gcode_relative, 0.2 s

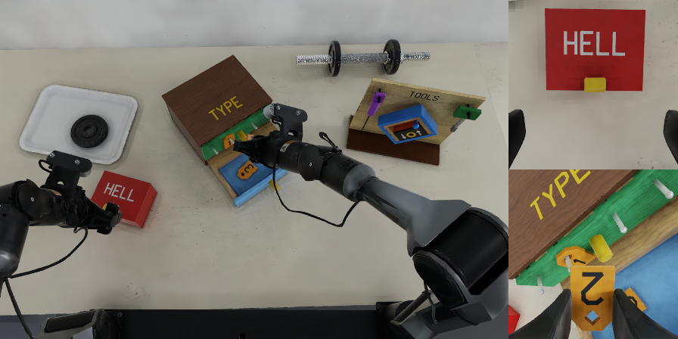R 354 -20 133, 49 48 -73, 7 -86 -51, 29. L 219 303 156, 25 -8 -97, -30 -95 0, 104. Camera -1 -4 865, 38 -2 -92, -3 -100 1

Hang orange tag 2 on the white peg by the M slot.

T1 G91 G1 X-0.6 Y6.5 Z1.6 A3.1 B0.2 C-4.2 S18.7
T2 G91 G1 X0.0 Y0.0 Z0.0 A0.0 B0.0 C0.0 S104.6
